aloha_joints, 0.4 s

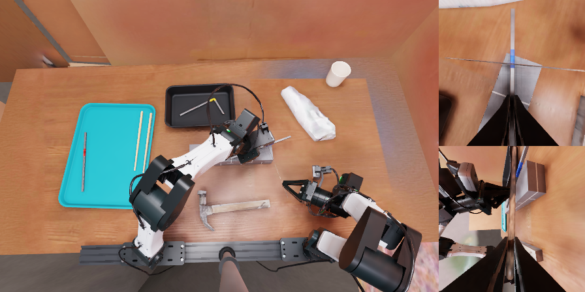R joints -30 80 18 -32 -74 -10, 197 -182 94, 47 83 -28, -5 -29 -95, 11. L joints -40 116 79 -29 14 27, 329 -83 72, 15 -44 -88, -94 -33 0, 7. Camera 30 30 913, 35 0 -94, -3 -100 -1
[-0.703, 2.027, 1.386, -0.498, 0.236, 0.471, 0.07, -0.528, 1.404, 0.313, -0.556, -1.294, -0.177, 0.11]

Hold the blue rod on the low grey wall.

[-0.708, 2.059, 1.380, -0.490, 0.236, 0.482, 0.00, -0.533, 1.409, 0.302, -0.514, -1.325, -0.166, 0.00]
